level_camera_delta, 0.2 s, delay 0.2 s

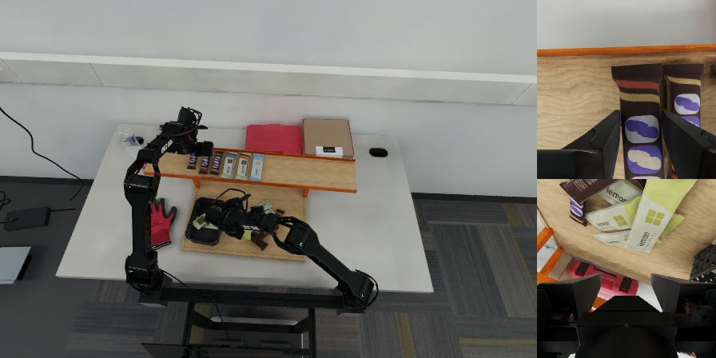R -59 1072 469, 23 73 64, -94 34 -6, 63. L -287 994 704, 3 95 32, 99 0 -11, 28. Camera 1213, 2 86 50, 100 -3 0

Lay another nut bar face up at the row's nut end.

R494512490497509513501 L498510504503506499485
